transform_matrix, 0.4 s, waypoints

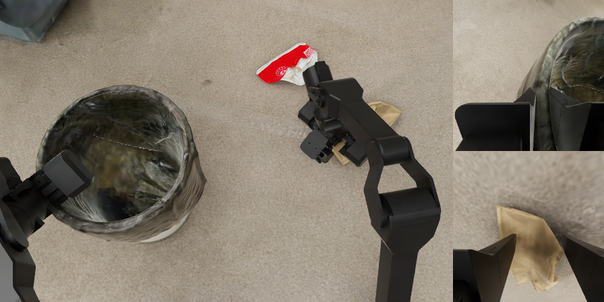R 439 -230 26, 9 -38 -92, 81 57 -16, 53. L 278 343 246, 66 8 -75, 46 -83 31, 5. Camera 54 52 817, 43 -1 -90, -5 -100 -1
right matrix: -0.584 0.807 0.085 0.439 0.728 0.567 -0.384 -0.230 -0.359 -0.162 -0.919 0.026; gripper: 0.053
left matrix: 0.599 0.455 0.659 0.278 0.545 -0.835 0.082 0.343 0.587 0.310 -0.748 0.246; gripper: 0.005

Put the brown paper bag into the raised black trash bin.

right matrix: -0.576 0.811 0.105 0.438 0.734 0.569 -0.369 -0.233 -0.359 -0.135 -0.923 0.026; gripper: 0.086
left matrix: 0.599 0.456 0.658 0.278 0.546 -0.834 0.080 0.343 0.585 0.311 -0.749 0.246; gripper: 0.000
